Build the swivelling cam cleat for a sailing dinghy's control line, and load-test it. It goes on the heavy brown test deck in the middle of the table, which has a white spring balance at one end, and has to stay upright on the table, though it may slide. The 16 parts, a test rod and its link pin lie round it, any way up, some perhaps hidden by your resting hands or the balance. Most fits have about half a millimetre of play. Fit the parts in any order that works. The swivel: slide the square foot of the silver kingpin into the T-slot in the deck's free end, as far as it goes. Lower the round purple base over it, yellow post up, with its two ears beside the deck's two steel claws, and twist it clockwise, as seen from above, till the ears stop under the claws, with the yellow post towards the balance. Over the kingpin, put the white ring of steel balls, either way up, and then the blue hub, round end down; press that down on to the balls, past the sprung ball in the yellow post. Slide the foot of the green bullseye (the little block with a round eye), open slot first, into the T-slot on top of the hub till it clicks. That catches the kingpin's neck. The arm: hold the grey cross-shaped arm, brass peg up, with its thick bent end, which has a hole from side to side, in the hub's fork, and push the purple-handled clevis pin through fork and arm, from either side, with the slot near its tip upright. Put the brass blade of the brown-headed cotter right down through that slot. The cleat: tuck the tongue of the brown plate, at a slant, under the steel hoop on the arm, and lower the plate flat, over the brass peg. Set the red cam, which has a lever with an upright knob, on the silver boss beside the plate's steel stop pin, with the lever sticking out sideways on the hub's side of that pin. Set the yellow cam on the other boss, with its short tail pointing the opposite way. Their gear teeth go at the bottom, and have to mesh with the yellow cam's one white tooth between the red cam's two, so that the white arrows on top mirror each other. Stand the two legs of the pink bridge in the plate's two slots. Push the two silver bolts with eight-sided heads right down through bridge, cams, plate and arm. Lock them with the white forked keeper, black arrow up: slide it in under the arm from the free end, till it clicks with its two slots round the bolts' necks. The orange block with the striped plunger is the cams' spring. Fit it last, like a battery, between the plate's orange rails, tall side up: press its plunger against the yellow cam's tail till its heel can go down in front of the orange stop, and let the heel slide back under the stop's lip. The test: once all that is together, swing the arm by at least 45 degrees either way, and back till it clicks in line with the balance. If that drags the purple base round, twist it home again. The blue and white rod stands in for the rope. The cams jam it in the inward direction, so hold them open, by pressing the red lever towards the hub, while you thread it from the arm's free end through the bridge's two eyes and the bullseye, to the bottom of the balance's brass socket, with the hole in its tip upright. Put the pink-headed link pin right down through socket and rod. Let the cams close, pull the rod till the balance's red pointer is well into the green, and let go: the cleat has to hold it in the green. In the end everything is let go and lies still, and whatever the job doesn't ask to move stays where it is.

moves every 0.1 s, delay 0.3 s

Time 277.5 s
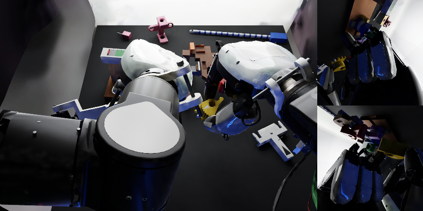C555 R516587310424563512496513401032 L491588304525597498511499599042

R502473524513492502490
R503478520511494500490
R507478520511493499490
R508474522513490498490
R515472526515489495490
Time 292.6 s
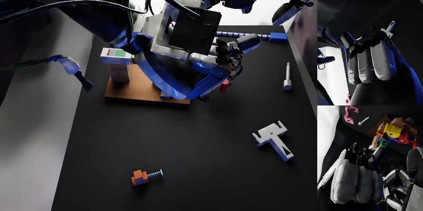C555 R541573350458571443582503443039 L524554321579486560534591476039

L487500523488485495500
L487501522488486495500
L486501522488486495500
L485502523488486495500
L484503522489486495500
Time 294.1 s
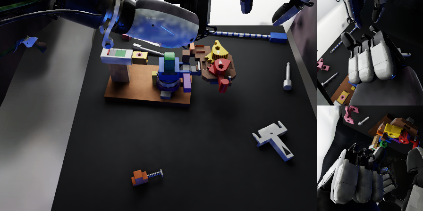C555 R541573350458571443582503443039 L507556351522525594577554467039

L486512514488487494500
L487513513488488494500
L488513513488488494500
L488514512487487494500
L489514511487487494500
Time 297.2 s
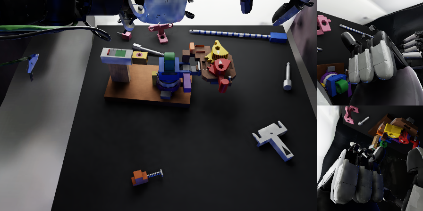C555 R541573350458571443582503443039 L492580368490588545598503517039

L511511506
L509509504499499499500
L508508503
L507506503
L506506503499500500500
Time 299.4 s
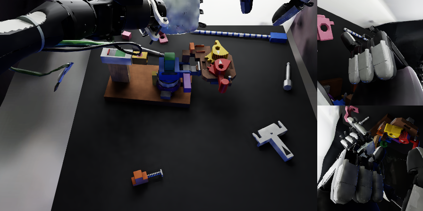C555 R541573350458571443582503443039 L498597377491592537597499524039

L501507503
L501506502
L501503501500500500462
L501501500500500500462
L501500500500500500476
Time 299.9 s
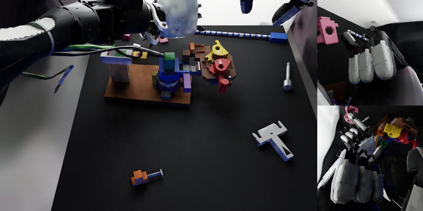C555 R541573350458571443582503443039 L498600378491592537597499524039

L500500500500500500486
L500500500500500500486
L500500500500500500486
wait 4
L501494500
L502489500
L500478501
L499468501
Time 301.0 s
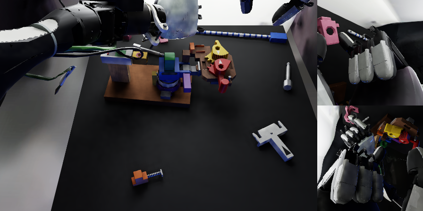C555 R541573350458571443582503443039 L498601378491592537597500524018

L498474503
L496486503
L496496502
L498499500
hold
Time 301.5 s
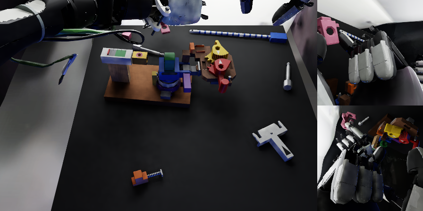C555 R541573350458571443582503443039 L499592378491593537597499524018

hold
L498499501
hold
hold
hold
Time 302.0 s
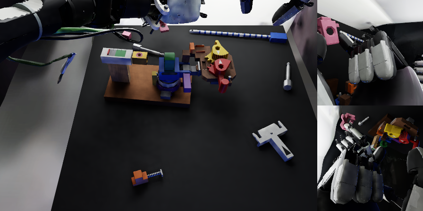C555 R541573350458571443582503443039 L499592378491592537597500524018

R506490503500506495535
R512481506500511490535
R516473509502513489527
R518471510503514489515
R513482506503509493510
R506491504503503497507
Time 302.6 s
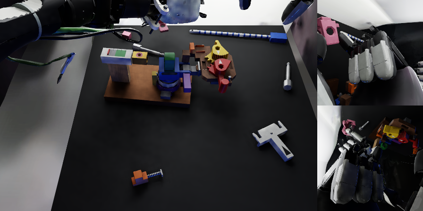C555 R544568350459573445575493434064 L498592378491592537597500524018

R503499501501501499505 L504486500503500499490
R502500500500500500505 L508473501505499498490
L512463499508499497490
L514459498509499496490
L514462496508499496490
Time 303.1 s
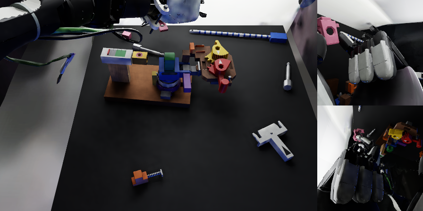C555 R547564352460577451569490428069 L499589378491591540597499525018

L513464492509498498490
L514465488510497499490
L515467485510497499490
L516471478509497503490
L516475472507497507490
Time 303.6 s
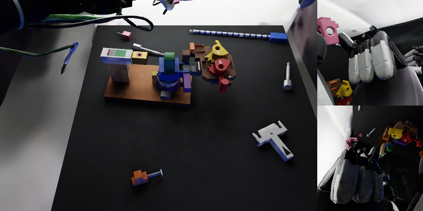C555 R547564352460577451569490428070 L505572377492585553596492527018

L515480474506498507490
L515484472506500511490
L514488469506500515490
L516498465502501514490
L517498466503503516490
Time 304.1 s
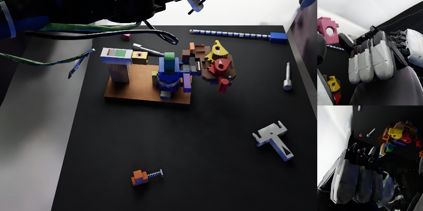C555 R547564352460577451569490428070 L511559367479571567595500530018

L516501469503504517490
L516504471503504517490
L518505473503505517490
L518506474503506517490
L518508476503506517490
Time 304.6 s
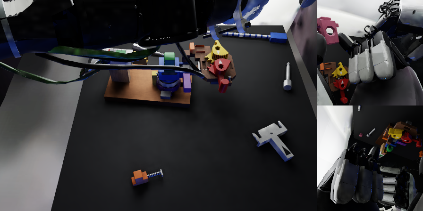C555 R547564352460577451569490428070 L515558354463560571593522529018

L518508477503506517490
L519509479503506517490
L520509479503506516490
L520510481504506516490
L520511483504506517490
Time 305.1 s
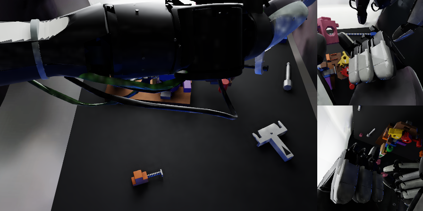C555 R547564352460577451569490428070 L522560344454539579583550524018

L522512484505506517490
L524513484506506516490
L528515485507506516490
L529517486507505516490
L531518489507504514490
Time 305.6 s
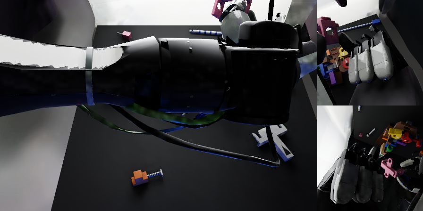C555 R547564352460577451569490428070 L530564337453521586570568522018

L530517491507503511490
L526515493507502509490
L516510495504501506490
L509507502502501503490
L504504508502501502490
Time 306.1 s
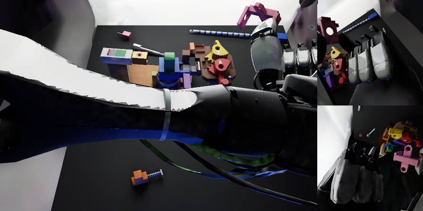C555 R547564352460577451569490428070 L541571333456499590554579528018

L502503511503500502490
L501503509
L502504507502500501490
L504503506502501501490
L503503507502501502490
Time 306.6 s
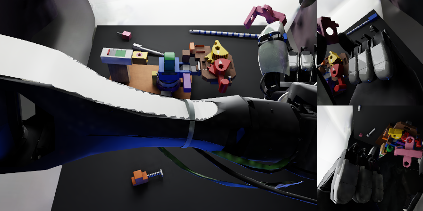C555 R547564352460577451569490428070 L543573336456491589550581532018

L502503506
L502502504
L502501501
L503501499
L502501499
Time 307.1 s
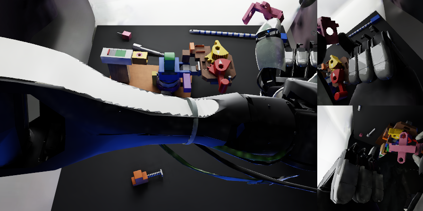C555 R547564352460577451569490428070 L544574339457489589549581534018

L502501498
L502501499
L502501499
hold
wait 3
R497506496
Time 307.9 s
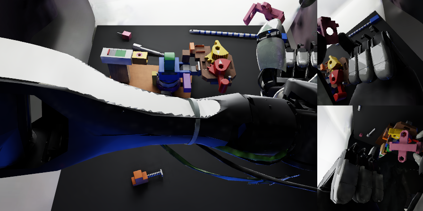C555 R547564352460577451569490428070 L544575339457489590549581533018

R494511493
R494513491
R497509494
R498507496
R498507496
R497507495
R497506496
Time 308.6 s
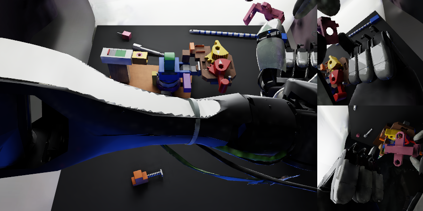C555 R545568349460577450569490429070 L544575339457489590549581534018

R498506497
R498506497
R498506496
R498504497500500499460
R499502499500500499460
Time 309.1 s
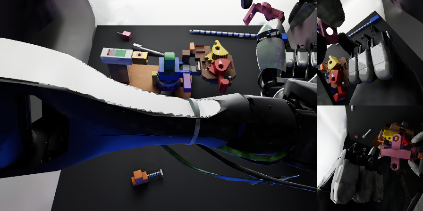C555 R543570348460577450569490429070 L544575339457489590549581533018

R500500500500500500460
R500500500500500500460
R499500500500500500460
R499500500501500500460
hold
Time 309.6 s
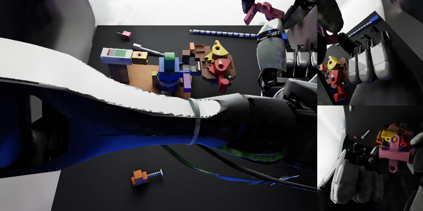C555 R543572347460577450569489428056 L545575339458488590549581533018

hold
hold
hold
L500500500500500500520
L500499500500500500520
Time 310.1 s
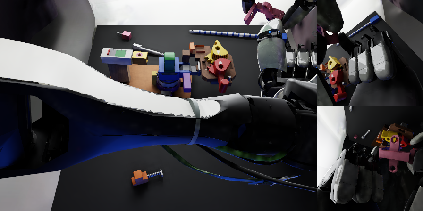C555 R543572347460578451569490428056 L545575339458488590549581533018

L502500496500500500516
L504500491500500500509
L507501486500500500507
L508502484500500500506
L508503486500501500505
L508502488500501501505
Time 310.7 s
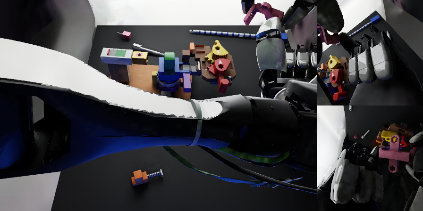C555 R543572347461578451569490429056 L544574338456488589548581535027

L506502490
L505502490
L505502490
L505501490
L505501491
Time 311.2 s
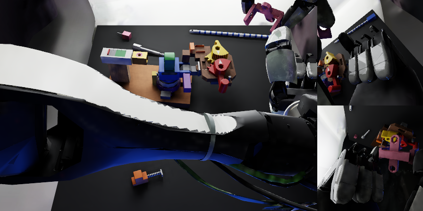C555 R543572347461578451569490429056 L547575334456487589547581535028

L505501491
L503501494
L502501496
hold
hold
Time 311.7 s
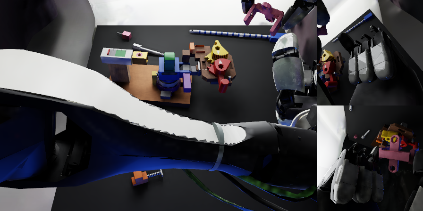C555 R543572347461578451569490429056 L549576330457487589547581535028

hold
R498499500505496498490 L494491494501499498500
R495497499510491497490 L488482488503497497500
R492498496511490497490 L477484487504496497500
R492500495510491498490 L465491490505495497500
R493501496509493498490 L461497493504495498500
R494502496508493498490 L458503494503495499500
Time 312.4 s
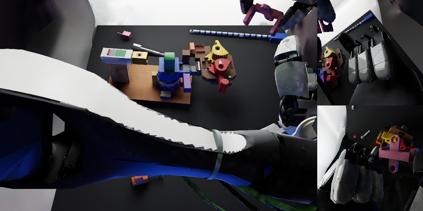C555 R542572347467583455574493433056 L547572326455487588549579537028

R494503496508493497490 L458504495504495498500
R493503496508493498490 L459504496504495498500
R492504496509492498490 L458506497503495498500
R492504495508492498490 L458506498504495498500
R493504495508493497490 L459506498504496499500
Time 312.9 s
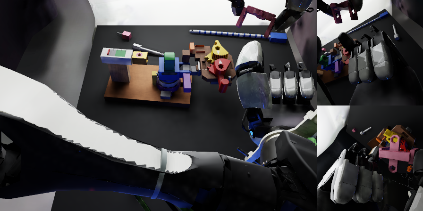C555 R538572346477591467583501444056 L529571322446484583551572547028

R493504495508493497490 L459508498504496499500
R492504495508493498490 L458509499504495498500
R492505495508493498490 L459508499503495499500
R492505495509492498490 L459509500503495499500
R491506495509491497490 L459509500504495499500
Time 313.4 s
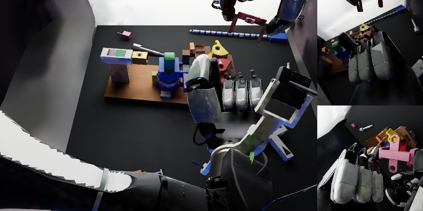C555 R535574345485597479590505456056 L511575320440482578551566555028

R493505495507493498490 L466508500504496500500
R492506495509492497490 L471508502503496500500
R491506495510491497490 L475507504503497499500
R493506494506494498490 L482505504503498500500
R492506494507493498490 L490502504
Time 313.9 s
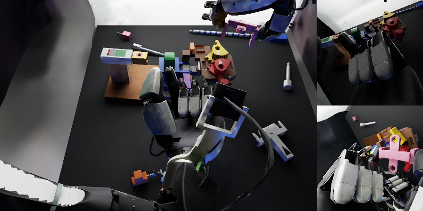C555 R531576344491599494595507470056 L495579319434481573550561561028

R491507496511491497490 L496501503
R493506495507494498490 L498500502
R494506495505494498490
R495505497508493498490
R494506496508493498490
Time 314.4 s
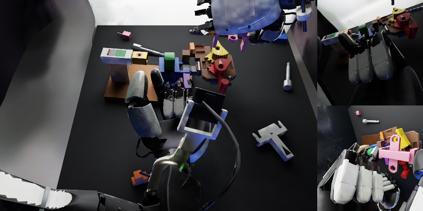C555 R527579342495600507598506483056 L491580320433480571549560564028

R494507495506494498490
R494507496506494498490
R494507497507494498490
R494506496505494498490
R496504496502497499490
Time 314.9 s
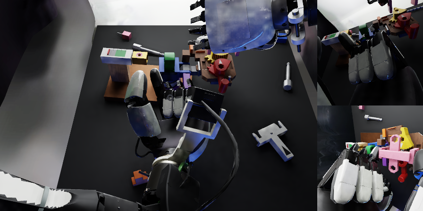C555 R525581341497598520600504495056 L491580320433480571549560564028

R498501498
R498500498
hold
hold
hold
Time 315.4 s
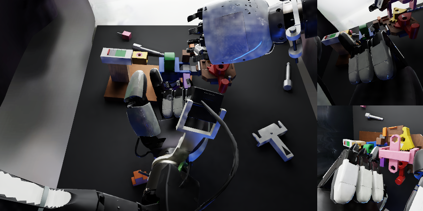C555 R524583340498596526600502500056 L491580320433480571549560564028

hold
R500505500
R500509500
R500511500
R500507500
R499506500
R499507501
R500509500
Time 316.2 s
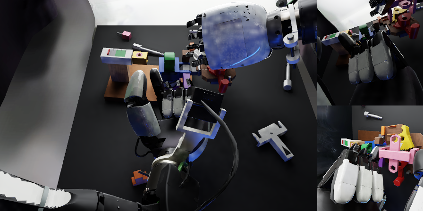C555 R524585340498596526600502501056 L491580320433480571549560564028

R500509500
R500506500
R500503501
hold
hold
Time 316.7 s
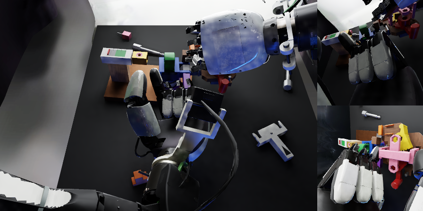C555 R524588340498596526600502501056 L491580320433480571549560564028

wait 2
R500502500
R499503500
R500504500
R500504500
R500502500
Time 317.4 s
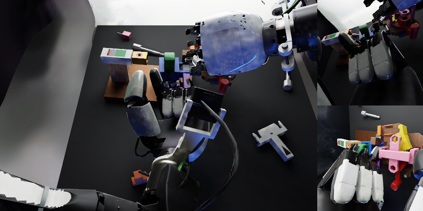C555 R524589340498596526600502501056 L491580320433480571549560564028

hold
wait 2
R500502500
R500503500499500500490
R500503500
hold
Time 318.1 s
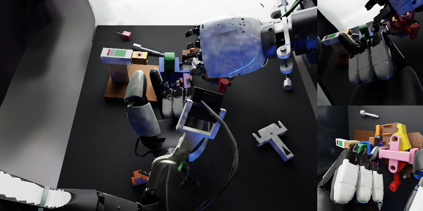C555 R524590340498596526600502501056 L491580320433480571549560564028

hold
hold
hold
R499501500500500500517
R499501500500500500517
R499500499500500500514
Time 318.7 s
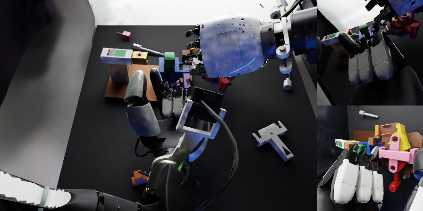C555 R524590341498597526600502500056 L491580320433480571549560564028

R500500499500500500508
R501499500500500500506
R501499500500500500505
hold
hold
